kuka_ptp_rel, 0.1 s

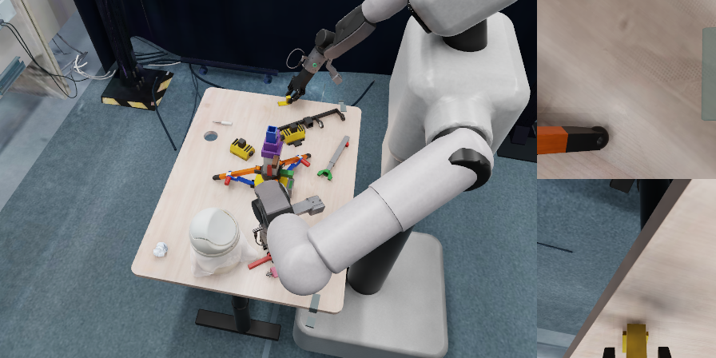R joints 22 71 -71 -64 -117 -6 -21, 364 -489 33, 46 19 -87, -38 92 -1, 29. L joints -62 35 116 -88 17 13 -50, 314 150 24, 1 1 -100, -63 78 0, 40. Camera 214 696 1121, 11 -59 -80, -98 -19 0

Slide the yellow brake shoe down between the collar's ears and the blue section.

R: GRIP(30.0)
L: PTP_REL {A1 0.33, A2 -0.29, A3 0.03, A4 0.59, A5 0.05, A6 -0.21, A7 0.33}
L: GRIP(40.2)
